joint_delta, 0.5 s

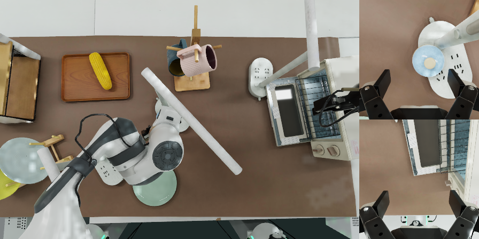R joints 2 2 -6 -92 -1 86 -1, 534 -440 304, -15 0 -99, -2 -100 0, 88. L joints -29 12 -15 -115 29 133 -85, 527 66 95, 31 13 -94, 44 -90 2, 87. Camera 456 -6 864, 11 0 -99, -1 -100 0

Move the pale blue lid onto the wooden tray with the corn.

L481538509544552483439499
